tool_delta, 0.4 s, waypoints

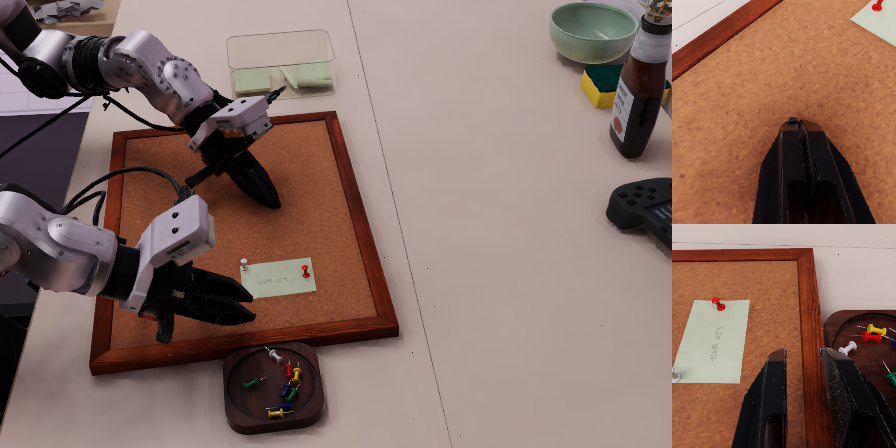R -96 541 515, 85 50 14, 16 0 -99, 19. L -83 569 710, 64 59 -49, -61 1 -79, 0. Camera 592, -1 65 76, 100 1 0

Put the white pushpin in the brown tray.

R490412490509483494501 L492501501500496500500
